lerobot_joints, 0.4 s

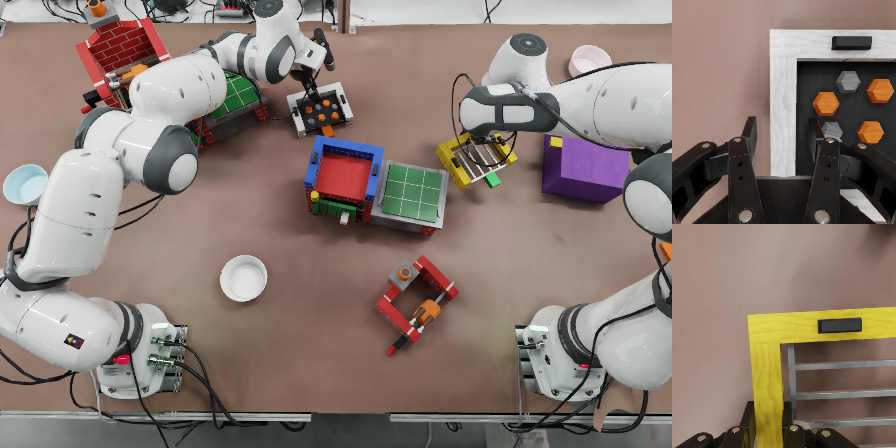R joints 43 18 -23 -128 14 145 73, 518 -325 98, 1 2 -100, -89 -46 -2, 23. L joints -26 63 -6 -60 -6 133 48, 707 101 38, 8 -24 -97, -95 -31 0, 48. Camera -68 31 1063, 32 0 -95, 1 -100 0
{"right_j1.pos": 43.4, "right_j2.pos": 18.2, "right_j3.pos": -22.5, "right_j4.pos": -127.5, "right_j5.pos": 14.4, "right_j6.pos": 144.8, "right_j7.pos": 73.2, "right_grip.pos": 26, "left_j1.pos": -26.2, "left_j2.pos": 62.8, "left_j3.pos": -5.7, "left_j4.pos": -60.2, "left_j5.pos": -6.5, "left_j6.pos": 133.3, "left_j7.pos": 47.5, "left_grip.pos": 55}

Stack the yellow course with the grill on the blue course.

{"right_j1.pos": 46.9, "right_j2.pos": 9.0, "right_j3.pos": -22.3, "right_j4.pos": -120.4, "right_j5.pos": 5.3, "right_j6.pos": 128.8, "right_j7.pos": 78.7, "right_grip.pos": 0, "left_j1.pos": -26.2, "left_j2.pos": 62.8, "left_j3.pos": -5.7, "left_j4.pos": -60.2, "left_j5.pos": -6.5, "left_j6.pos": 133.3, "left_j7.pos": 47.5, "left_grip.pos": 55}
